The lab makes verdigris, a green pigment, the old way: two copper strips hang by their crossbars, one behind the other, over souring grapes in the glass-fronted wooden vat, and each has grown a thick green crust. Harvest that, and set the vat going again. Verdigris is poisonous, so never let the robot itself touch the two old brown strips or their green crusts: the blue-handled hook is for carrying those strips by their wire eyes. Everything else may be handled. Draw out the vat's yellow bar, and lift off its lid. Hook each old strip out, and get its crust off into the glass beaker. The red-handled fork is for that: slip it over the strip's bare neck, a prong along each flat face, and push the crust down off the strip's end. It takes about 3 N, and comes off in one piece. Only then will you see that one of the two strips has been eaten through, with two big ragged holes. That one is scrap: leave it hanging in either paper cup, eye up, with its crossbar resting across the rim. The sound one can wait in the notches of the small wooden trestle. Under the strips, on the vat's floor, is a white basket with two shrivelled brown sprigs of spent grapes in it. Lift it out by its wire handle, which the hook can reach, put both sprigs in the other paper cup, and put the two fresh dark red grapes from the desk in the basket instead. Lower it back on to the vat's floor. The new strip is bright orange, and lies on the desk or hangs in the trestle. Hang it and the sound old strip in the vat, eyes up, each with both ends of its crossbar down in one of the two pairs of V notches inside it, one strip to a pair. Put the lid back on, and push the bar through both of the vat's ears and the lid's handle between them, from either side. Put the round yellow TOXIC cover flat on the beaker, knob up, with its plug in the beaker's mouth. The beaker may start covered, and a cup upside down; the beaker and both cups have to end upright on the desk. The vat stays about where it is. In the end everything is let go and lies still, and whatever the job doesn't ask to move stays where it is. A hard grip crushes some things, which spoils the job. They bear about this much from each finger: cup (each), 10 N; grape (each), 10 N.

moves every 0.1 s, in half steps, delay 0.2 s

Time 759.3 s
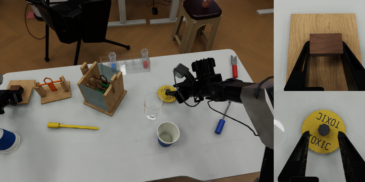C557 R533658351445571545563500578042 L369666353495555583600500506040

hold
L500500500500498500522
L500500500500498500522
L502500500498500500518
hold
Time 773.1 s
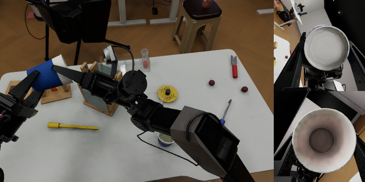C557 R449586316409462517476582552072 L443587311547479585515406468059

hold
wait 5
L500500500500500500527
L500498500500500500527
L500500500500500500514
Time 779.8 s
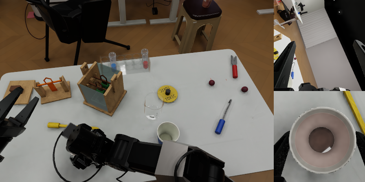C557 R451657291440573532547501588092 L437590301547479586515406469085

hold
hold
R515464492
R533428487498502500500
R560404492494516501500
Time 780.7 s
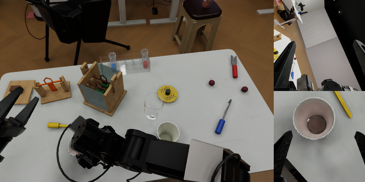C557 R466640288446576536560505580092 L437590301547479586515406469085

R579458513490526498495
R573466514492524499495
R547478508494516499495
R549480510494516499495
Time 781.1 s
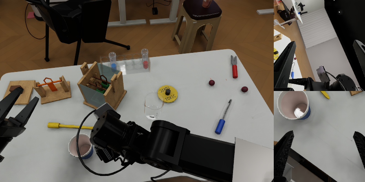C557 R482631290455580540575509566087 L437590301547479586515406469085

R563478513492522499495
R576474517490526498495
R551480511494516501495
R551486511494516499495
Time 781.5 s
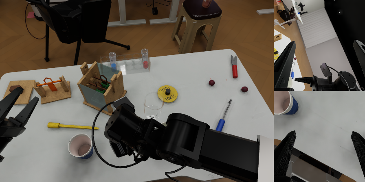C557 R493628292462583541583511555080 L437590301547479586515406469085

R565490513492522499495
R576490517490526498495
R551488511494516501495
R551492511494516499495
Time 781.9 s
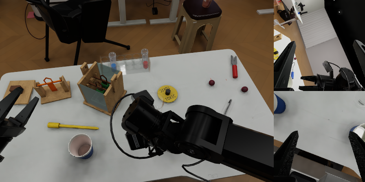C557 R505626295469585542590512542073 L437590301547479586515406469085

R565498513492522499495
R578500517490526498495
R553494511494516499495
R553500511494516499495
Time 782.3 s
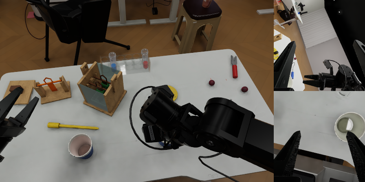C557 R516625297475588541595513530066 L437590301547479586515406469085

R562506515492522499495
R578510517490526498495
R551504511494516501495
R551508511492518499495
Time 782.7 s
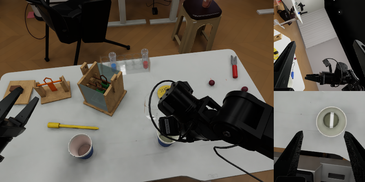C557 R527626300481590539598513517059 L437590301547479586515406469085

R563516513490522498495
R576520517490526498495
R551512511494518499495
R549516510494518499495
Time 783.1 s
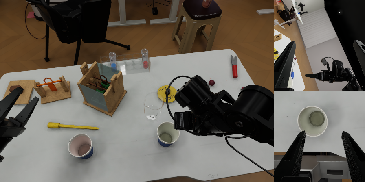C557 R540629302489593536599511502051 L437590301547479586515406469085

R559526512490522498500
R573532514490526498500
R547520510494518499500
R545524508494518499500
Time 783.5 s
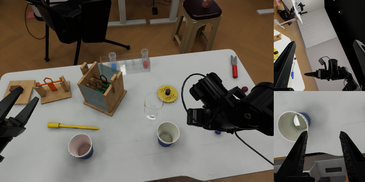C557 R549634304494594532599510490047 L437590301547479586515406469085

R553534511492522499500
R565544511488526498500
R543530507492518499500
R541534507494518499500
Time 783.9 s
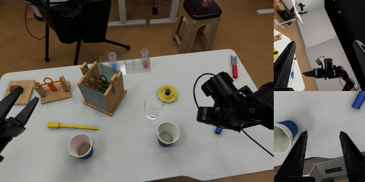C557 R559640306499596528597508476047 L437590301547479586515406469085

R547546510492520499500
R554554507489524496500
R540540505490518498500
R530534503494514499500
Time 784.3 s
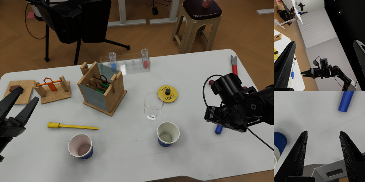C557 R568647308504597523593505464047 L437590301547479586515406469085

R526534502494514499500
R522534500494512499500
R520528501496510499500
R516522501496508499500
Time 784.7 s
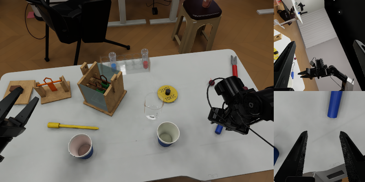C557 R573654309506598519590503457047 L437590301547479586515406469085

R514518500496508499500
R512516500498508500500
R510514500498506500500
R510514500498506500500
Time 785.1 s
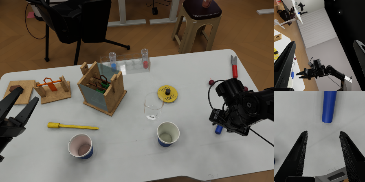C557 R575657309508598517588501452047 L437590301547479586515406469085

R510514502498506500500
R508510501
R504504501
hold
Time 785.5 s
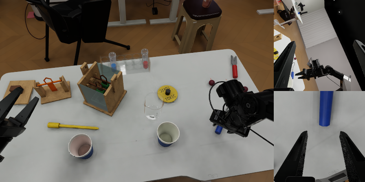C557 R576659309508598516587501451047 L437590301547479586515406469085

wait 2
R505522505 L508502501506502513500
R510544510500504500500 L518504503512504526500
R513558508 L522508504515504531500
R513558508 L526512504515506533500
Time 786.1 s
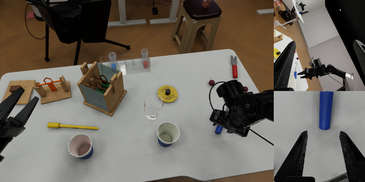C557 R577663311508598517586502449047 L438590300550480584524410464085

R508534503498502500460 L526518504515508531460
R504514499498502500460 L526518504515508531460
R500502500500500500468 L528526505515506531474
R500500500500500500482 L528524501517508529493
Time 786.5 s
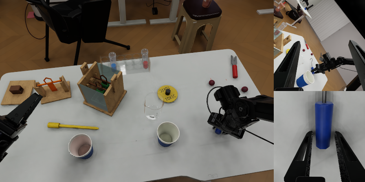C557 R579671311509599515586500448020 L444593301558483580545425451048

R500500500500500500482 L530530501517510529500
R500498502500500500482 L530534501515508529500
L533536499515510529500
L533536499517510529500
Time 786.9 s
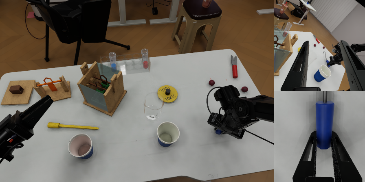C557 R579671311509599515586500448020 L449598301565485574557445439045

R498470498500500502490 L530536501516510525500
R496440497501500504490 L529534499513510520500
R495432505503500505490 L524528500511508516500
R487430506504504513490 L522524500511506516500
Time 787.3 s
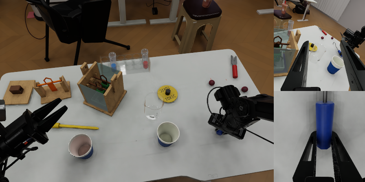C557 R579665310508599513586500448020 L454604302572489569561463430045

R478428500503506519490 L524526500513508518500
R476424500505508521490 L526526500511508516500
R483448503506504513490 L518520501507506509500
R480452501504504515490 L518520499508506512500
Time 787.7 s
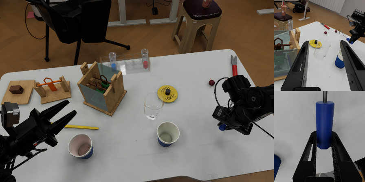C557 R575653310497599513583509446020 L458608302575491565562476425045

R468442495500506522490 L522522500513508516500
R462430496502508525490 L528526501511510516500
R478454500504504513490 L518518501507506509500
R474458500502504514490 L520516501509506510500
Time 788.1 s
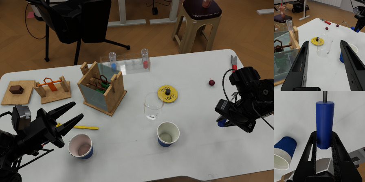C557 R569642309484598514578521442020 L462612302579494561560490421045

R459450493496506522490 L526520502514508515500
R452442494498506524490 L530524503513510516500
R450444494498504524490 L531520507513510516500
R447444491496504524490 L533518508516510515500
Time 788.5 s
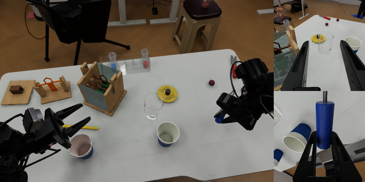C557 R563634308472595513572529438020 L465615302582496557557502418045

R447450491496504524490 L533516508516510515500
R442454492494504523490 L535516510516512515500
R441456490492504523490 L536510512516512515500
R442458492494502523490 L534510512514510515500
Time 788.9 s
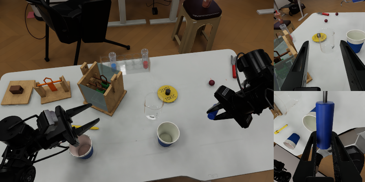C557 R550623305455589510562540432020 L472618305586499550550521416045

R441462492492502523490 L521506506507506507500
R435464491490502525490 L510502502
R439468492490500521490 L504502501
R436472493490500521490
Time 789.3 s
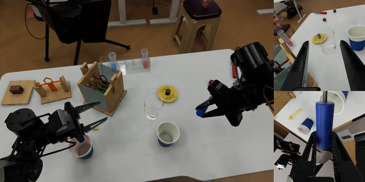C557 R539615303441580506553544428020 L475619305588501547545527415045

R430472492488500524490
R437476491490498523490
R436480493488498520490
R428480494486498522490
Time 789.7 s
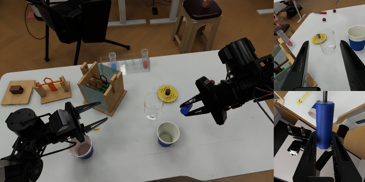C557 R528611302430571501546546424020 L476619305588501547545527415045

R434486495488496520490
R434490495486494520490
R430492496482494521490
R436496497485494518490
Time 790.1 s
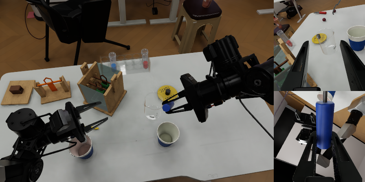C557 R513606301418557493538544419020 L476619306588501547545527415045

R435504499485492516490
R429504500482490519490
R439506502485492516490
R440516506484490513490
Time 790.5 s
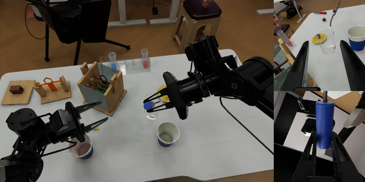C557 R501605301413546484537540416020 L476619306588501547545527415045

R440516508481488515490
R443518511484488513490
R466516506491494507490
R475512506493494505490
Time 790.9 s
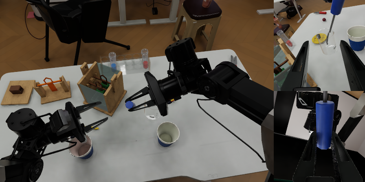C557 R490608303410535472539532414020 L476619306588501547545527415045

R477508506493492507490
R474510508493492507490
R478516508493494503490
R483508505495494503490
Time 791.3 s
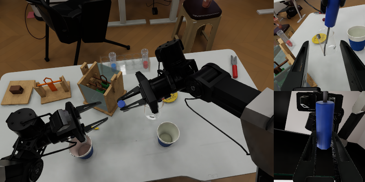C557 R486611305410530467541529414020 L476619306588501547545527415045

R485504506495496503490
R485504504495496503490
R486504502497494504490
R483504503497494504490
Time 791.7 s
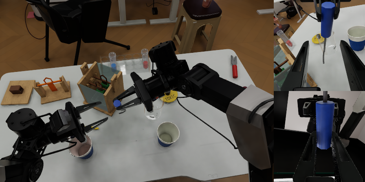C557 R483613306411527464543527414020 L476619306588501547545527415045

R487506502
R494504499
R498498498
R498496498
